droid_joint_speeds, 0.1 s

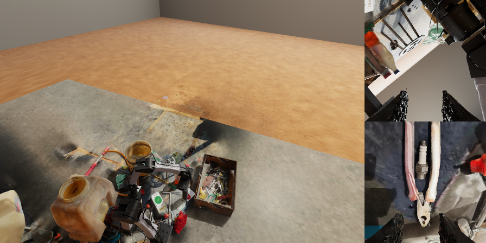R joints 28 156 92 -24 -9 101, 365 -7 113, -5 15 -99, -96 -28 0, 34. L joints 6 111 23 22 67 -72, 255 97 326, 25 -91 -34, 76 -4 65, 33. Camera -241 499 1572, 27 -72 -64, -94 -35 0

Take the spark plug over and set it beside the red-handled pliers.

[0.01, 0.00, 0.00, -0.01, 0.00, 0.01, 0.63, 0.00, 0.00, 0.00, 0.00, 0.00, 0.00, 0.64]
